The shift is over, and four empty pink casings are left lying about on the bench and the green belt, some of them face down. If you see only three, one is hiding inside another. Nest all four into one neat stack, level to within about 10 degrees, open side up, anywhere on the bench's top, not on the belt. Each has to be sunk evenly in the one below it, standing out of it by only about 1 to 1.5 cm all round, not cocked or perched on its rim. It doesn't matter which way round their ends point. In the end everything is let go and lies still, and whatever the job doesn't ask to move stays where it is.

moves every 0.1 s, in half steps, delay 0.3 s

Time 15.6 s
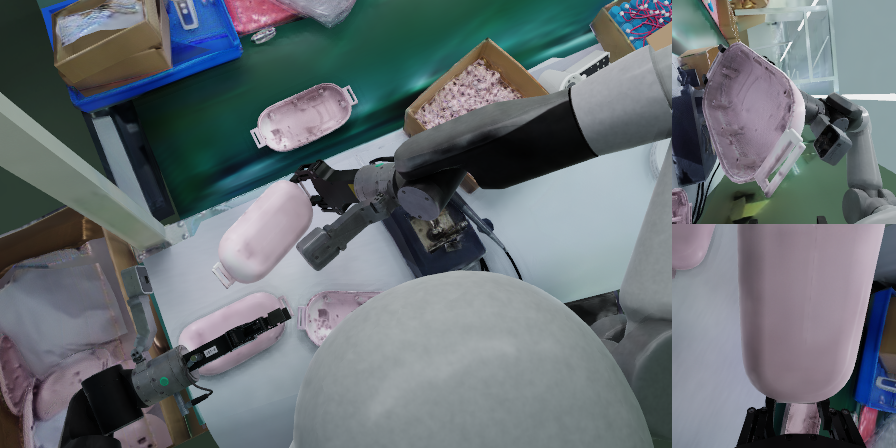C577 R490735320427567516449432553040e598641315 L484721269589490544494401489055e424697169

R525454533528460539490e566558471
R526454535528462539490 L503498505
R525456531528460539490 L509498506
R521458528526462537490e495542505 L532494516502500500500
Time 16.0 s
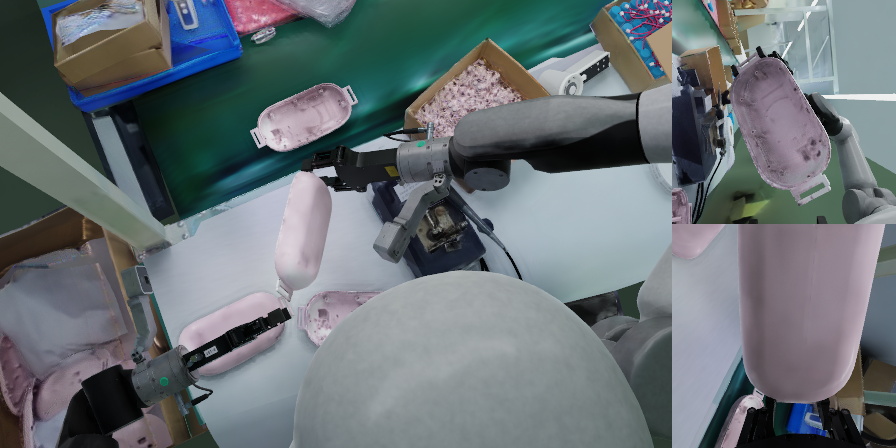C577 R495723324407535498465408517040e614649310 L484721269589490544494401489055e422696170

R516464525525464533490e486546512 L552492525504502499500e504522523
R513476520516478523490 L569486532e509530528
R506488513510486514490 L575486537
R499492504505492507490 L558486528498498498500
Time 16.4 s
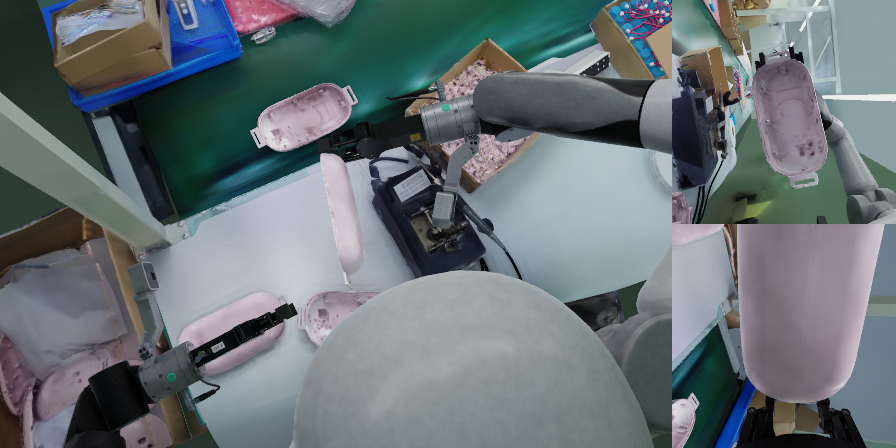C577 R499714328404514477487401494040e615655309 L490721272589489544494401488055e424699171

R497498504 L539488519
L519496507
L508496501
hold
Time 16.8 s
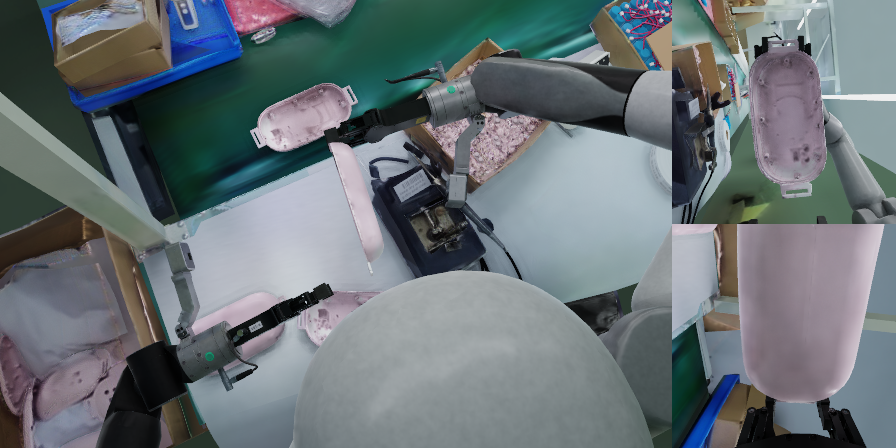C577 R500713330404509472494401490040e613658311 L501720278589490544494401489055e427704175

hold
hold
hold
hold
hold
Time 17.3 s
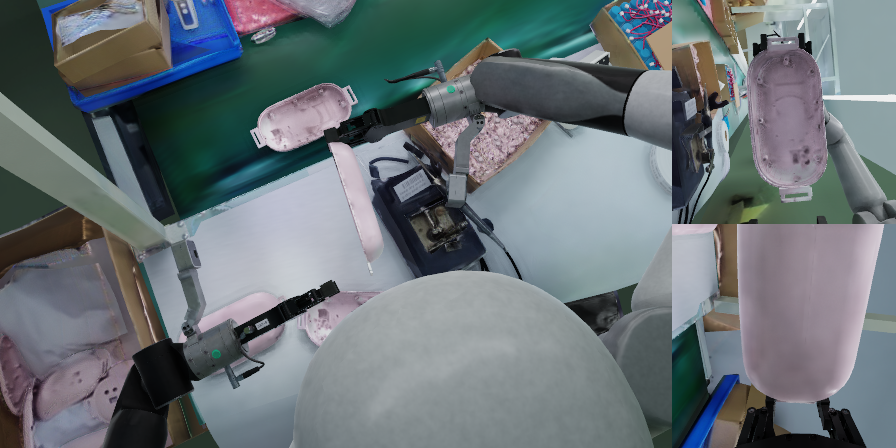C577 R500713330404509472494401489040e613658311 L502719278589489544493401488055e428705175

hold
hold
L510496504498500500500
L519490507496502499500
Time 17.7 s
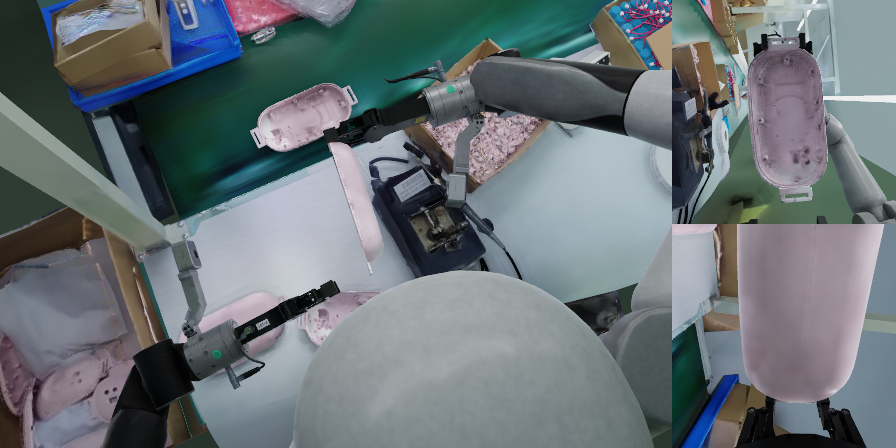C577 R500713330404509472494401489040e613658311 L502719278589489544493401489055e428705176

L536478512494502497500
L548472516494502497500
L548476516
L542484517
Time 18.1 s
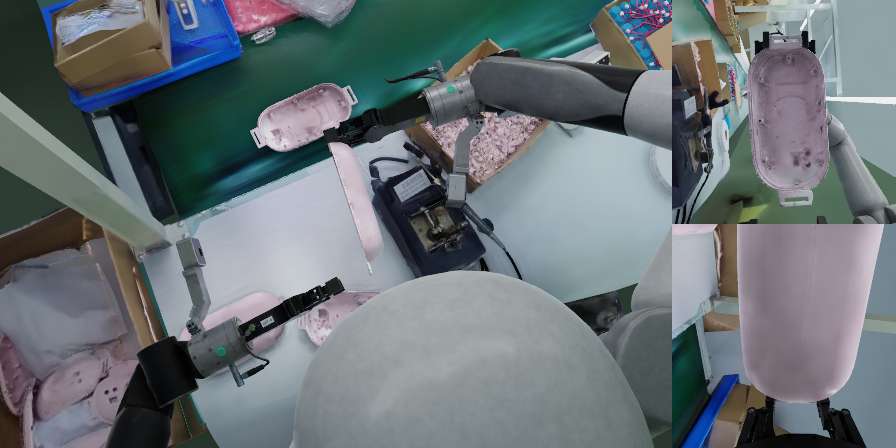C577 R500713330405509472494401489040e613658311 L505718280589490544493401492055e429706177

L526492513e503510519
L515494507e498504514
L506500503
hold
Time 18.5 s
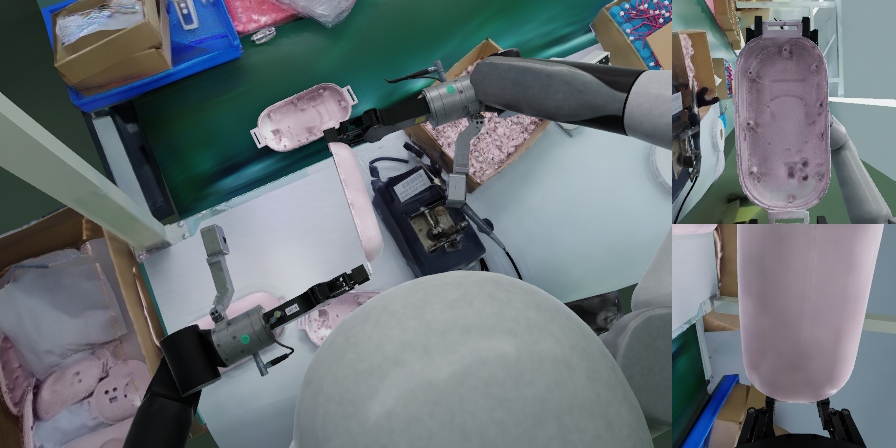C577 R500713330405509472494401489040e613658311 L513714283589490544492401493055e431710180

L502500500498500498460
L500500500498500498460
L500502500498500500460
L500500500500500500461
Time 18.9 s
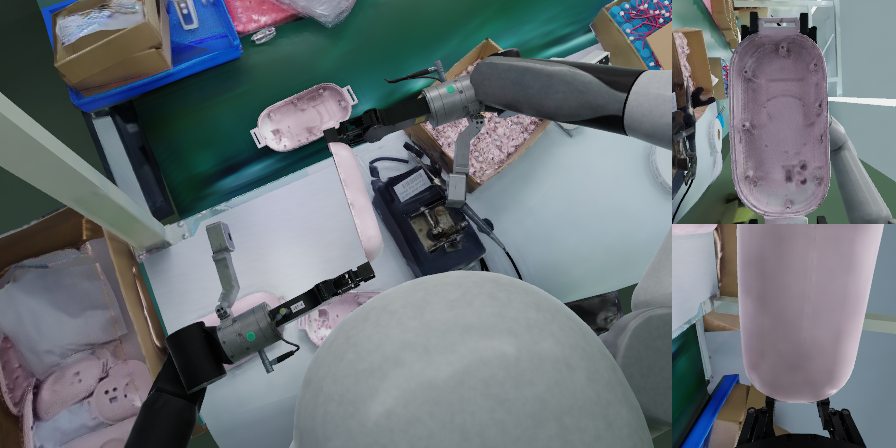C577 R500713330405509472494401489040e613658311 L514714283589490544492401493044e431710181

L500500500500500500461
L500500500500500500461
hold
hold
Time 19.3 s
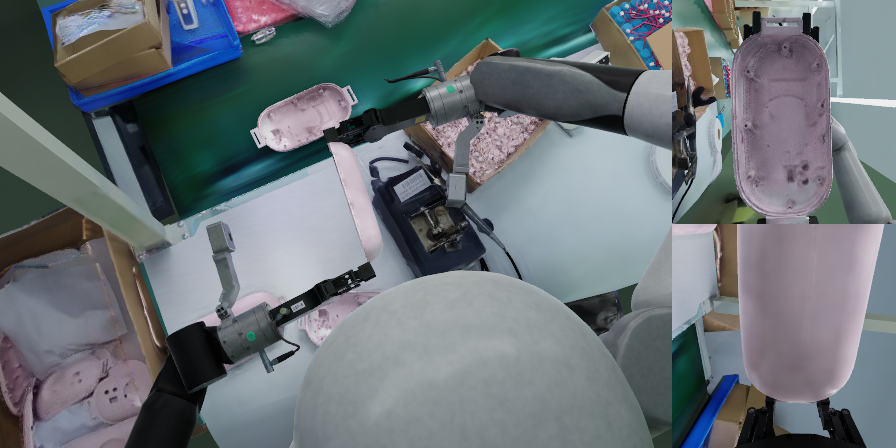C577 R500713330405509472494401489040e613658311 L514714283589490544492401493040e431710181

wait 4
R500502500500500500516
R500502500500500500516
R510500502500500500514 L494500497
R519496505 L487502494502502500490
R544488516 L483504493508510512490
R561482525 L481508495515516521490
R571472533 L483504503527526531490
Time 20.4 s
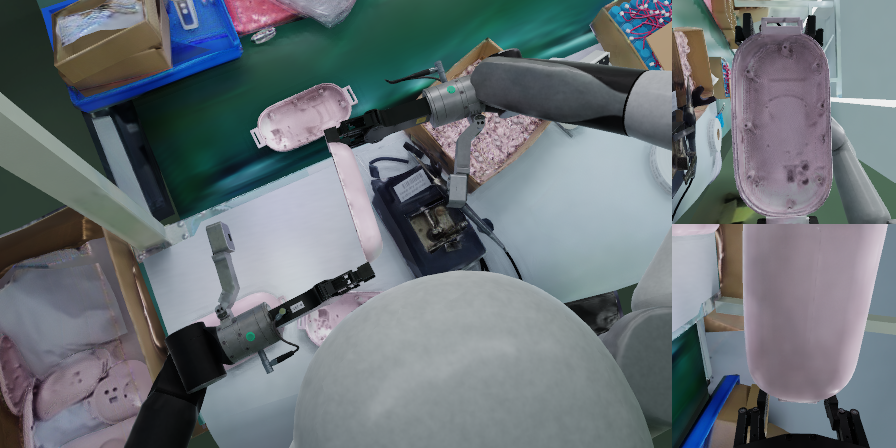C577 R501713330405510471493401489054e614658310 L513714282590489543491401493040e430709182

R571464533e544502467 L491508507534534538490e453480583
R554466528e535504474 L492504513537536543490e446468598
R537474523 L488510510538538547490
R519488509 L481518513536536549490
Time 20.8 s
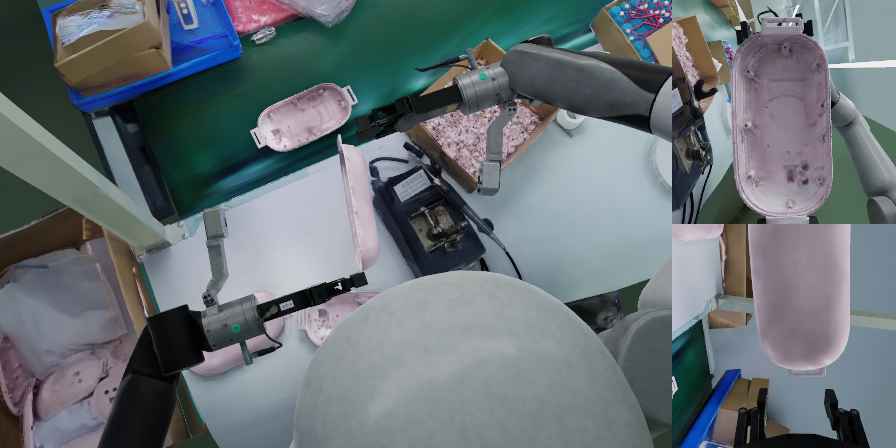C577 R514708334405510470493401489054e620657306 L511716281597502525508403477040e425707191

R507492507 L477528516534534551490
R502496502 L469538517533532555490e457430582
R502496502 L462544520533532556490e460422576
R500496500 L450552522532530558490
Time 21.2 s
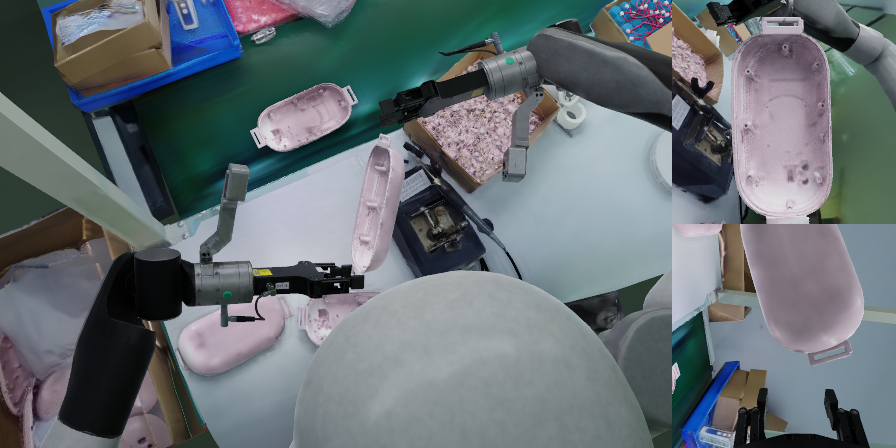C577 R519706336405510472493401489054e623657304 L508721282594533503530419449040e417699208

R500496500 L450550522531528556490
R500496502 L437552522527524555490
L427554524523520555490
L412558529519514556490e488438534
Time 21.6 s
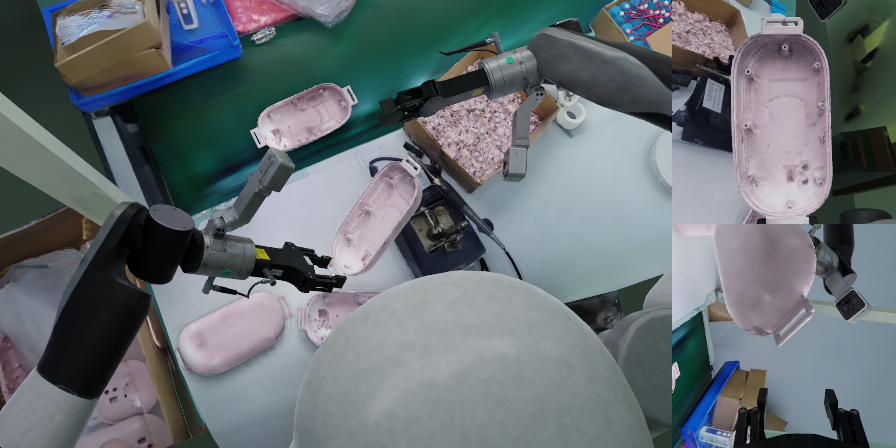C577 R519706337405510472493401489054e623657304 L499733286573568497544449426040e411687221

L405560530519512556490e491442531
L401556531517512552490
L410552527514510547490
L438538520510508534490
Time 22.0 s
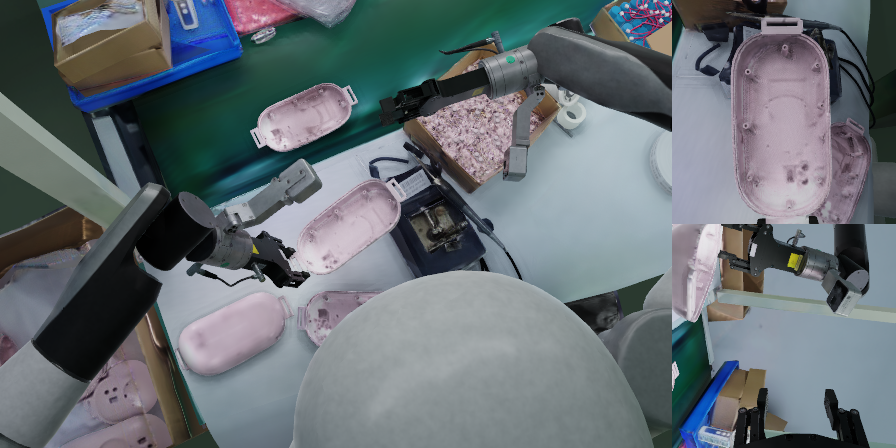C577 R519705337405509472493401489054e623657304 L482745292540591502549480415040e409677229

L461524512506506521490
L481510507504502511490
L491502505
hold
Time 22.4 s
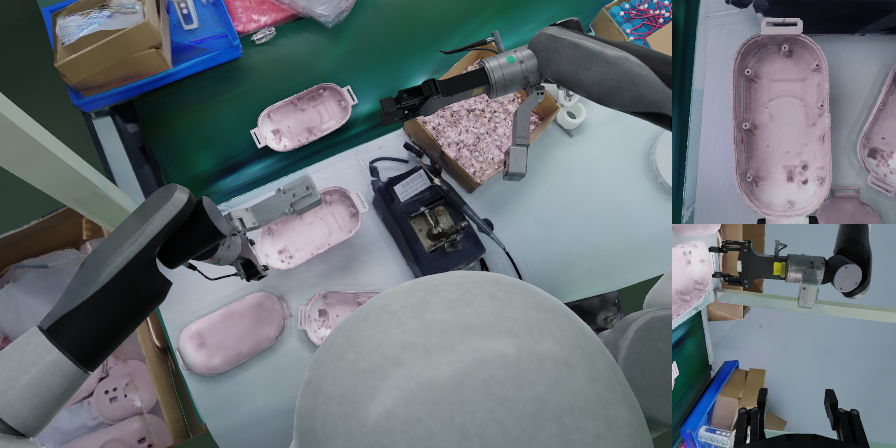C577 R519705337404509472494401489054e623657304 L469753295517598507546499411040e409672232

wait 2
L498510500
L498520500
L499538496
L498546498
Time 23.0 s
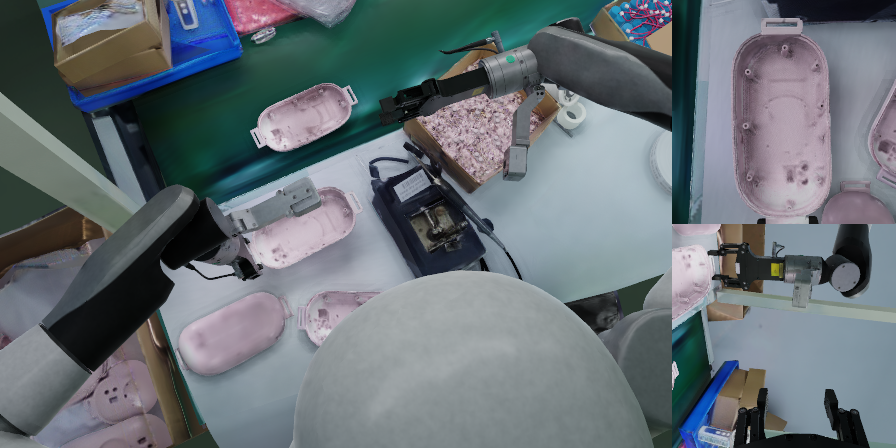C577 R519705337405509472494401489054e623657304 L468754296515599509546501411040e409673232

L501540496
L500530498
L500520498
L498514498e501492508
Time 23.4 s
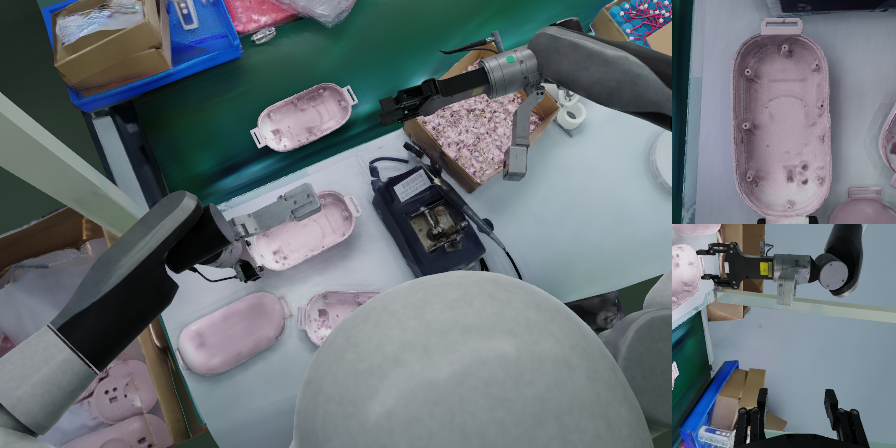C577 R519705337405509472494401489054e623657304 L467761296515599509546501411040e410675232

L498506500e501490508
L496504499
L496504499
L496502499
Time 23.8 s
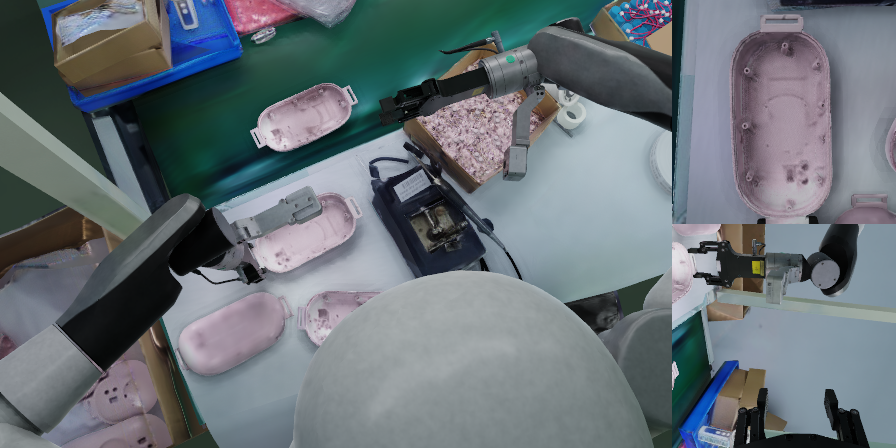C577 R519705337405509472494401489054e623657304 L468764296515598509546500411040e410676233

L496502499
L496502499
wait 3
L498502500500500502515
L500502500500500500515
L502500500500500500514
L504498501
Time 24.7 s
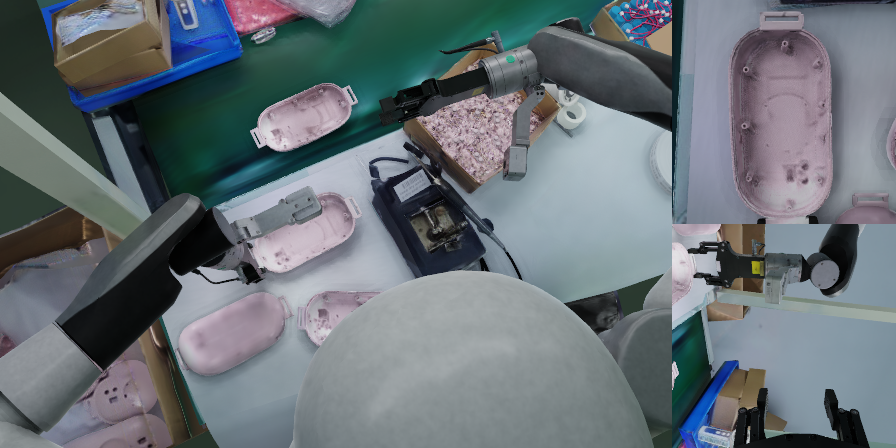C577 R519705337405509472494401489054e623657304 L467764296514599508546501411040e410675233

L504498501
L504498501
hold
L502498500
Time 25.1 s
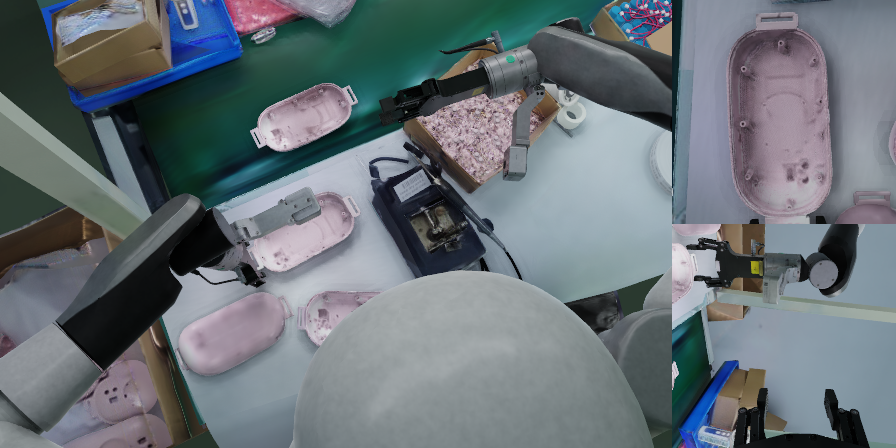C577 R519705337405509472494401489054e623657304 L467764296514599508547501412054e410675233

hold
L500484498
L500470498
L509458483500510500500
L522454467500520500500
L545466441500536500500
L560478423500548500500e496460510
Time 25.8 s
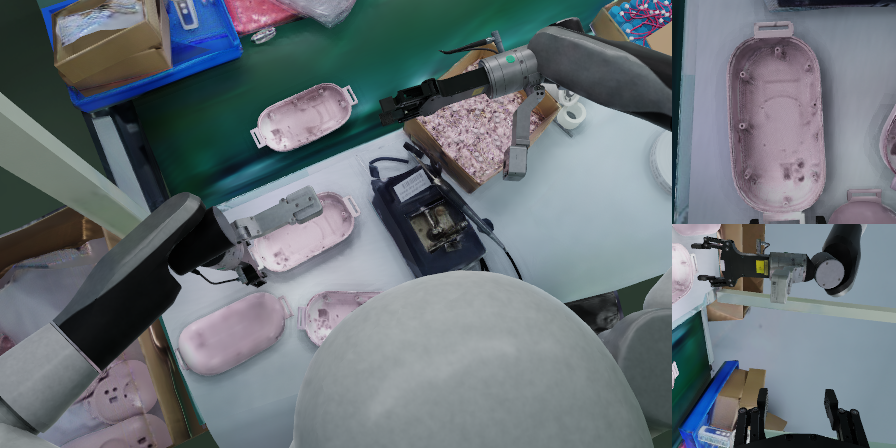C577 R519705337405509472494401489054e623657304 L469759294515599507544500410054e410673233

L568488414500552500500e501466516
L565488418500550500500
L549494438500536500500
L531496461500524500500
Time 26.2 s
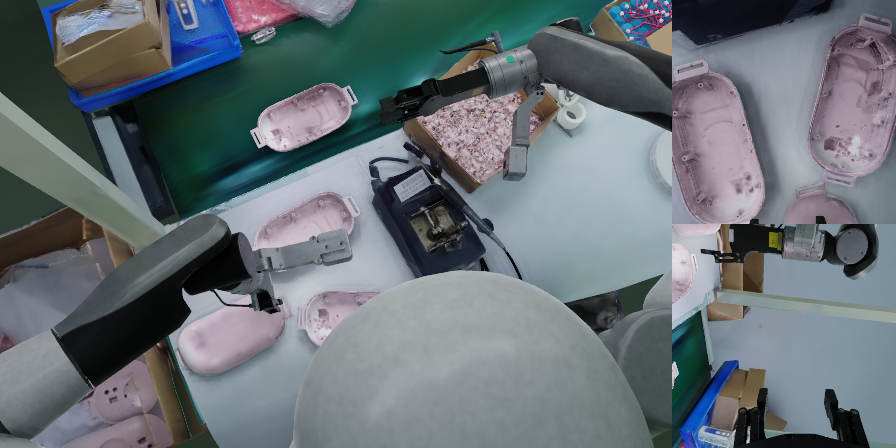C577 R519705337405509472494401489054e623657304 L480754280517599503516500401054e409667234

L513498484500512500500
L503500494
hold
hold
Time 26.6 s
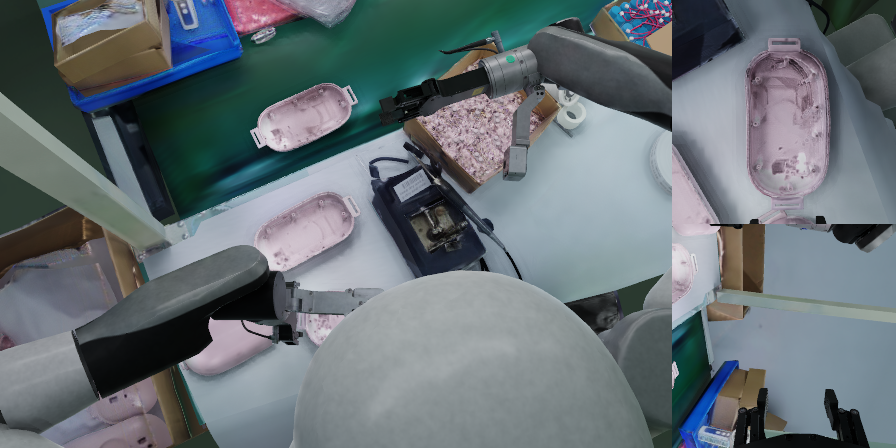C577 R519705337405509472494401489054e623657304 L487753271517598499497500400054e410664237

L500510500
L500518500
L498536500
L498548502
L498546498
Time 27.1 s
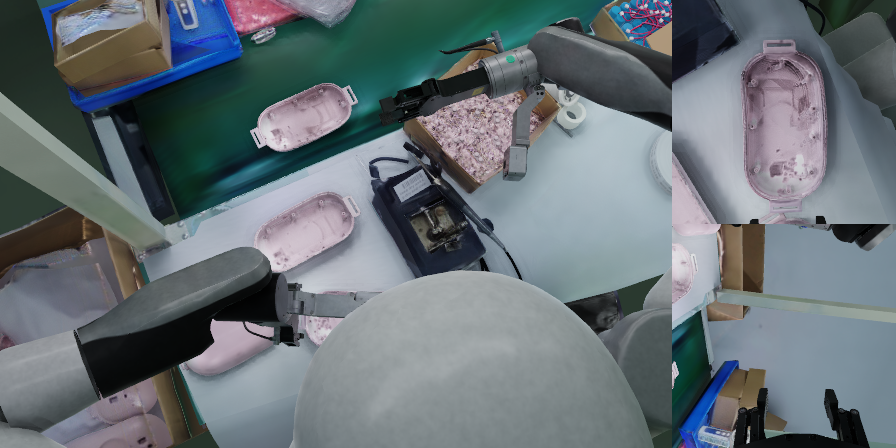C577 R519705337405509472494401489054e623657304 L487754271517598500496500400054e410665238

L501538496
L500526498
L498516498
L498508500
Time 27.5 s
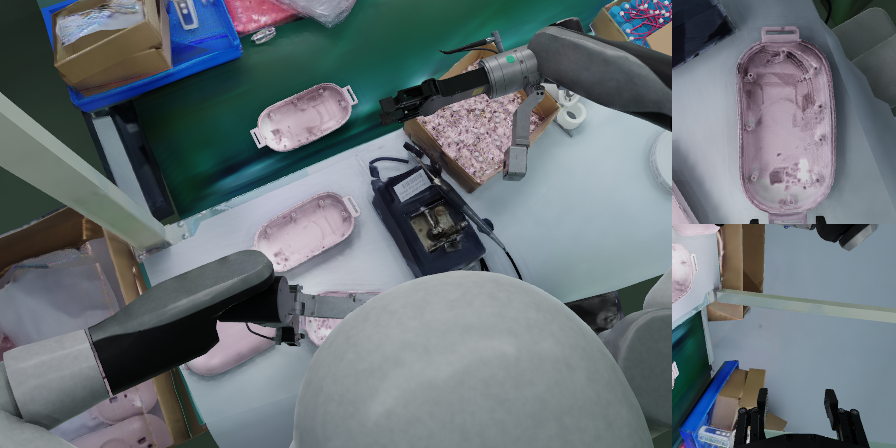C577 R519705337405509472494401489054e623657304 L487763272517598500496501400054e411669238

L498504500
L498502502500498500460
L498502500500498500460
L498502500500498500460
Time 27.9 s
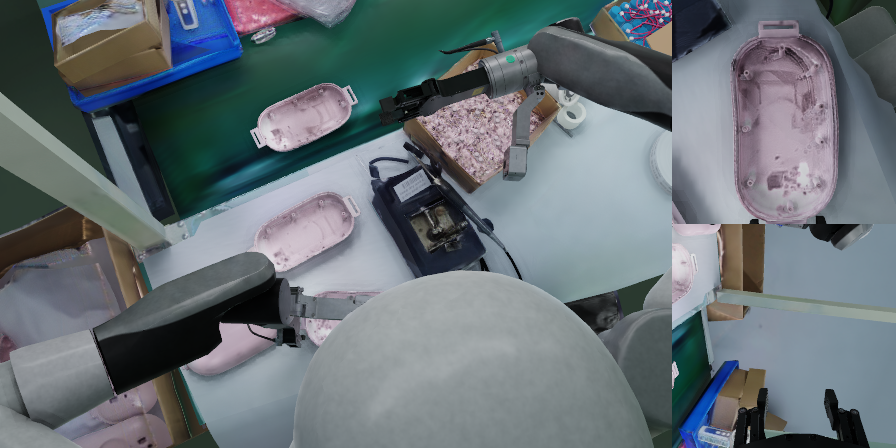C577 R519705337405509472494401489054e623657304 L487764271517598499496500400054e412670238

L498502502500498500464
L498502502500500500464
L498502500500500500464
hold
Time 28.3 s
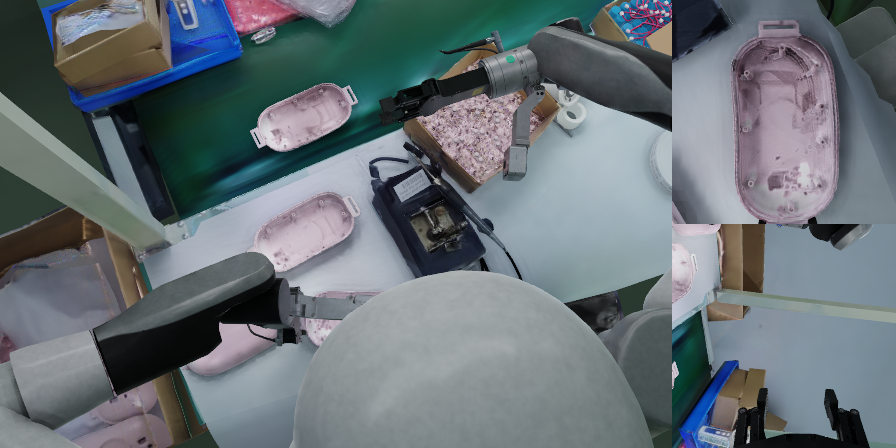C577 R519705337405509472494401489054e623657304 L487764271518598500497500400037e411670238

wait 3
L500492500
L500482500
L497460504500498500490
L499442508500496500490
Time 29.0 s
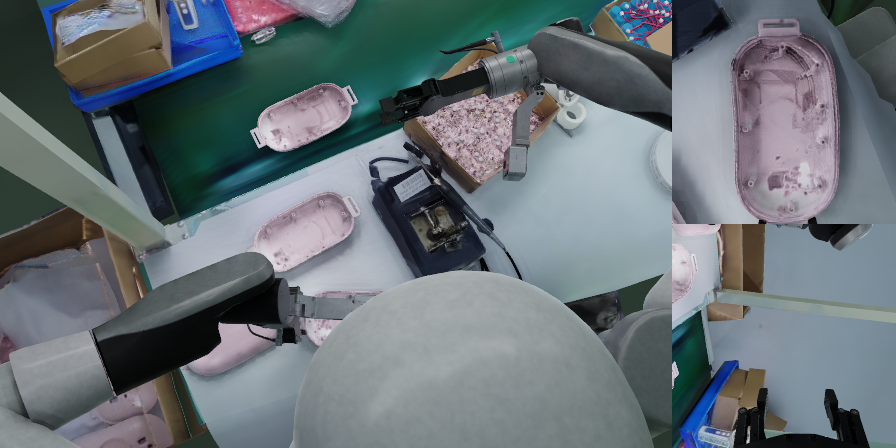C577 R519705337405509472494401489054e623657304 L487764271518598500497500400037e411670238

L481438527502480500490
L466442541502466498490
L452454553502454498490
L447464560504448499490
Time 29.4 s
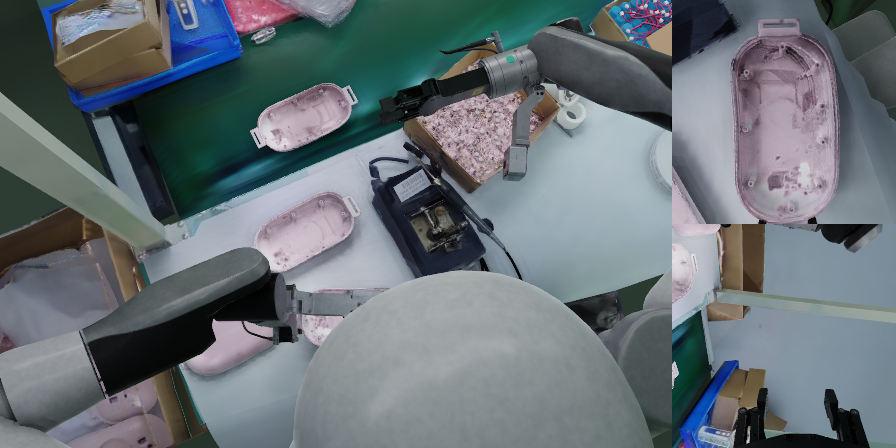C577 R519705337405509472494401489054e623657304 L485756273517599500504499400037e409667236

L460478546502460498490
L475486528500476498490
L491492515500490498490e498492500
L499494506e500490502
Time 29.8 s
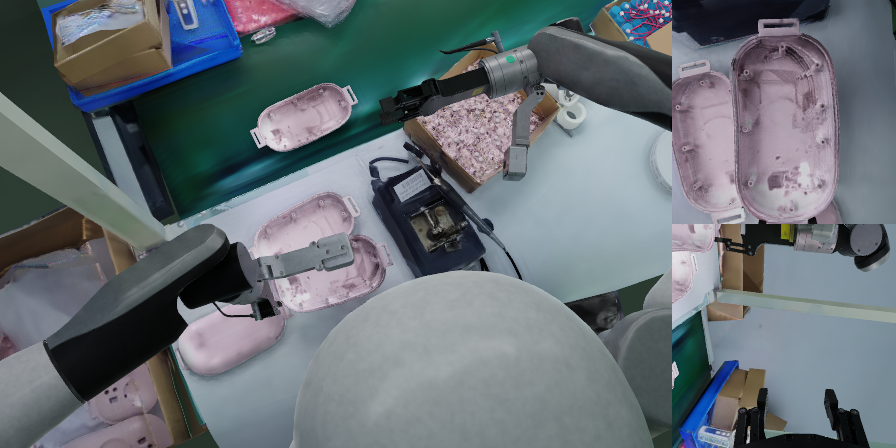C577 R519705337405509472494401489054e623657304 L475749282516599506535500406037e407666230

L501496504
L502496502
L504496503
L504496503
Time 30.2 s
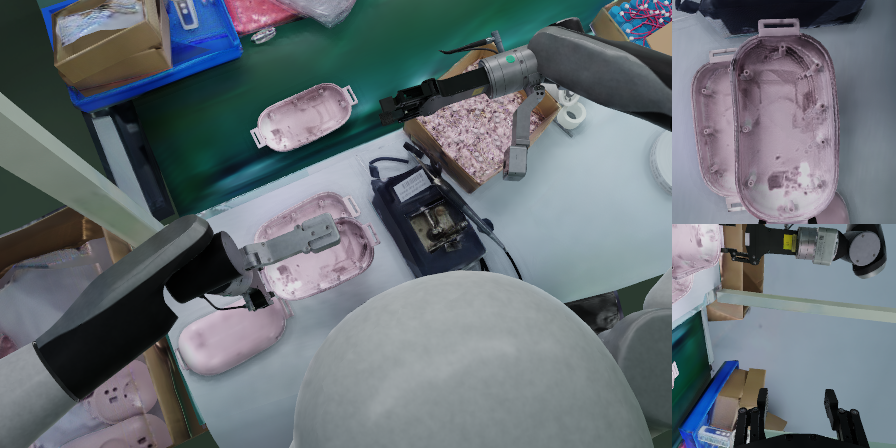C577 R519705337405509472494401489054e623657304 L473748284516598507540500408037e406666229

L504496501
L502498500
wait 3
L494502513500496500490
L488504524
L476516545500492502490
L467526559500488502490
L471538550500488502490
L480546531498492502490e511506520
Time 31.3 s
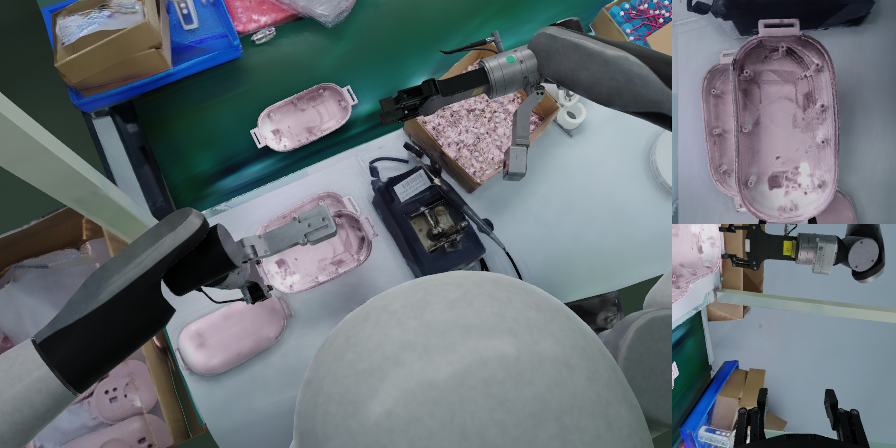C577 R519705337405509472494401489054e623657304 L471750291516598508543500410037e407667231

L492546513e509506516
L493540505
L498532500
L499526496
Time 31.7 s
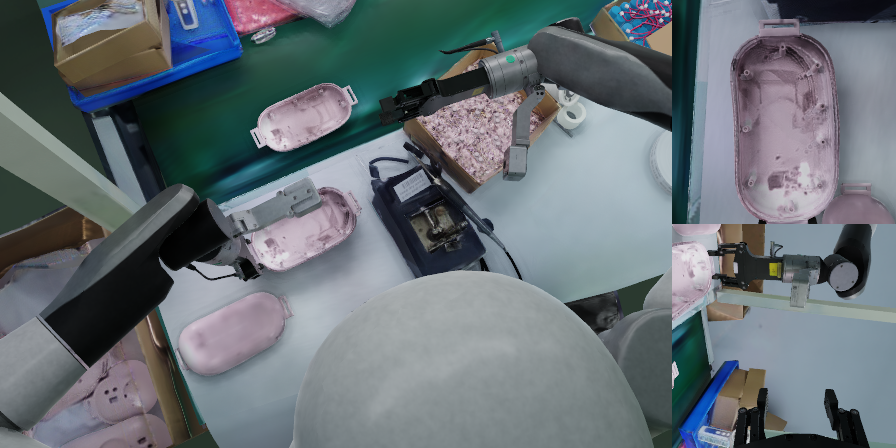C577 R519705337405509472494401489054e623657304 L467756297515599508547500412037e409668235

L498516498
L498510498
L498506500e499490504
L498504500e499488504
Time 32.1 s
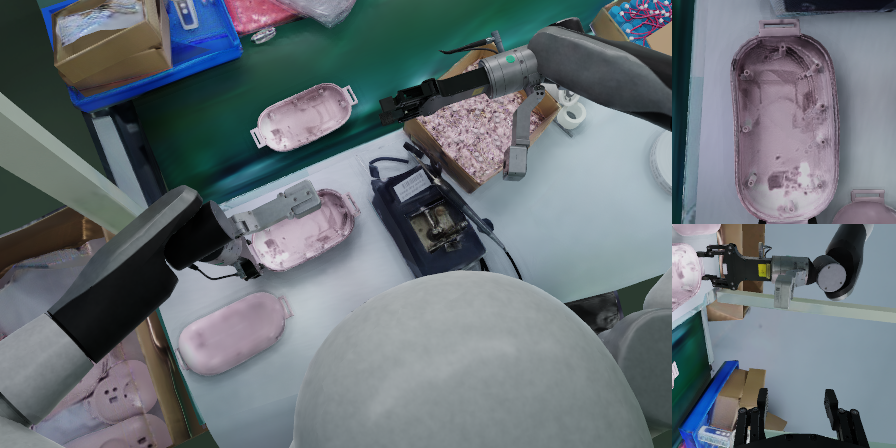C577 R519705337405509472494401489054e623657304 L467761297515599508547500412037e410669236

L496502501
hold
hold
hold
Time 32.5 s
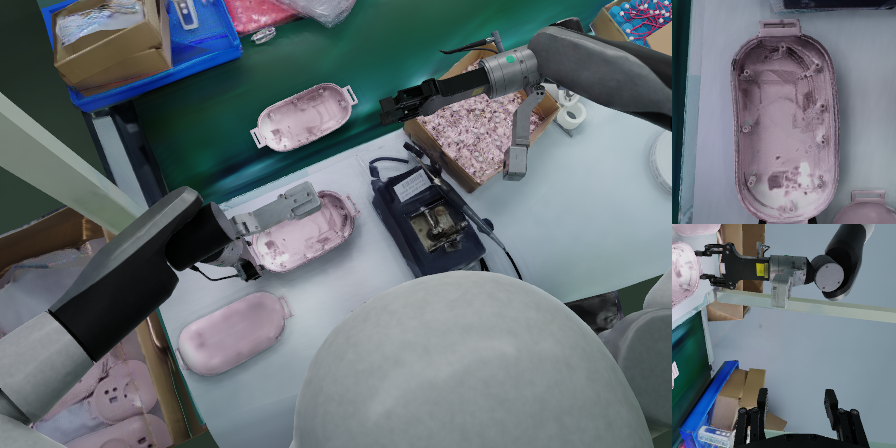C577 R519705337405509472494401489054e623657304 L467761297515599508547500412037e410669236

hold
hold
hold
hold
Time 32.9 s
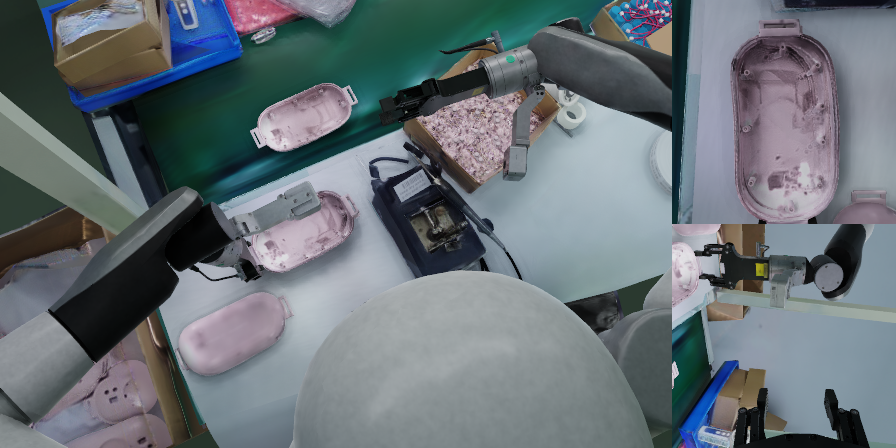C577 R519705337405509472494401489054e623657304 L467762296515599508547500412037e410669236

R499508504497504493500
R498516510494510489500
R496532522488520478500 L500500500502500500515
R493548531483528467500 L500500500502500500515
R492554535481534458500 L501488496500500498513e498480502
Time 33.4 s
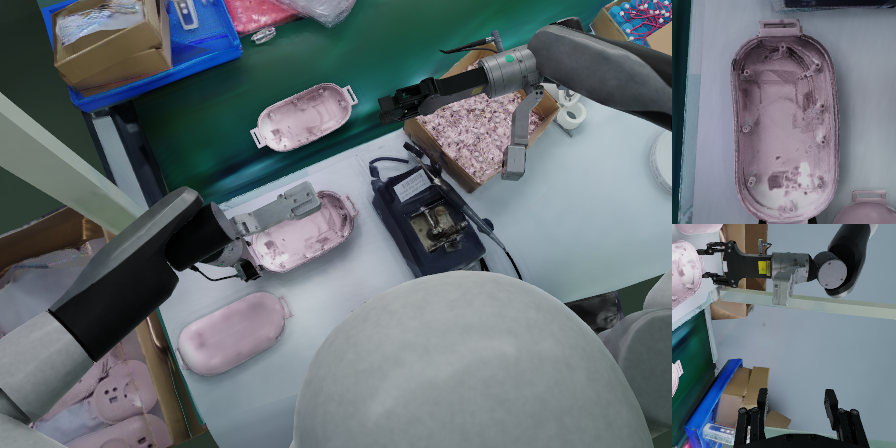C577 R518707338404513475489401492054e624656303 L467762296515599508547500412037e410668236

R491558539478536453500 L499476496e496472501
R491558539478538453500 L490452490
R487560538478536453500e485494514 L490436474
R486560536478536453500e472498523 L486422453
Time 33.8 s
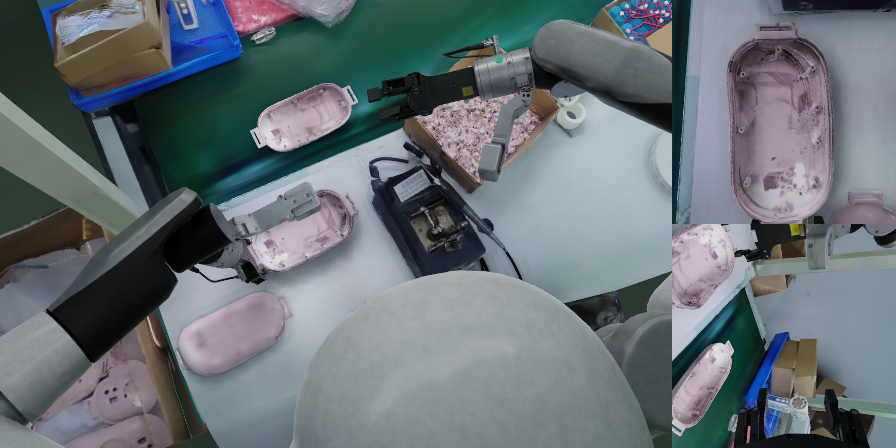C577 R517719347408539495461409513054e625654302 L467759296516598508547500412050e409666235

R484560536477536455500 L481418436
R484564532476536453500 L477416421
R485562540478536453500 L478416415
R485560540478536453500 L480422419e484448408
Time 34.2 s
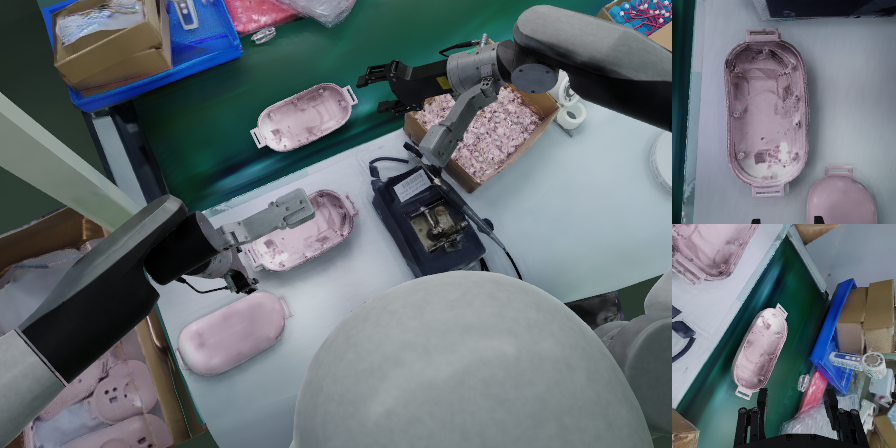C577 R515732356427568510441431541054e618652306 L465746287515599508547500412050e405658226

R485562540478536451500 L480430428e491454411
R483564540478536451500 L484448451
R481564539478538451500e352540533 L489466470
R484562536479534456500e351556517 L495484485
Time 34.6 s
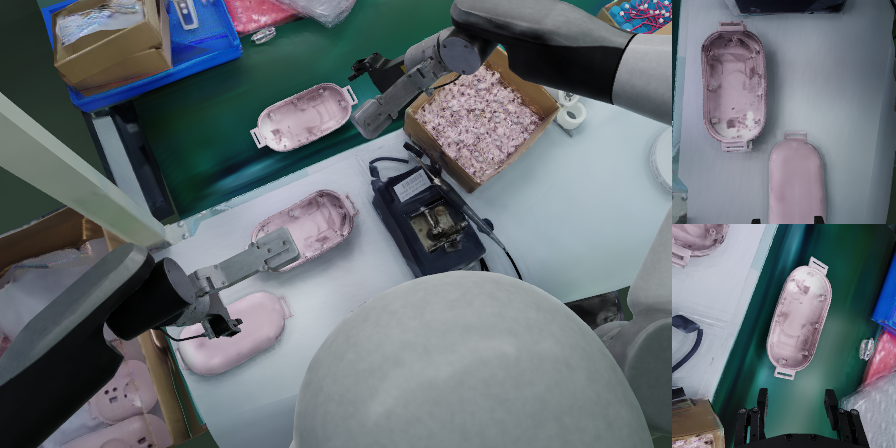C577 R514745364459590512438462569054e599651315 L461730270516598508547499412050e401650210

R481560529478532462500 L497494495
R488544522485522471500
R488530512493514483500 Le501484504
R497518506497506491500 Le501484504
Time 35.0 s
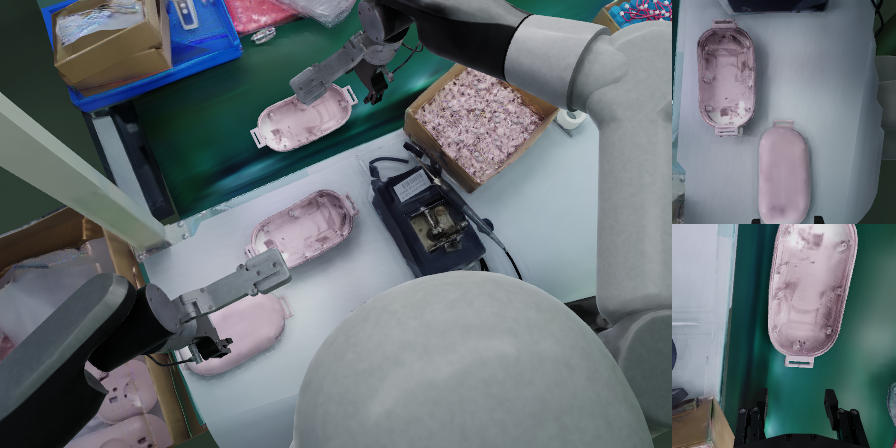C577 R512756372492600503451493587054e573657320 L460726266515598509547500412050e401647202

R498510500
R502504498
hold
hold
